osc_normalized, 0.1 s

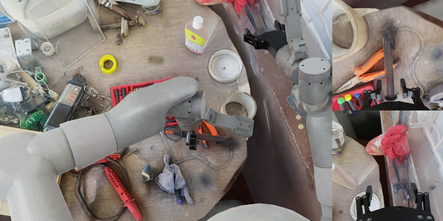R 565 -226 179, 80 11 -59, 14 -99 1, 71. L 349 -29 54, -5 -17 -99, -96 28 0, 36. Camera 116 82 1118, 28 -4 -96, -14 -99 0

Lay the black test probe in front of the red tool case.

[0.000, 0.000, 0.000, 0.000, 0.000, 0.000, -1.00, 0.001, 0.003, -0.017, 0.000, 0.000, 0.000, -0.09]
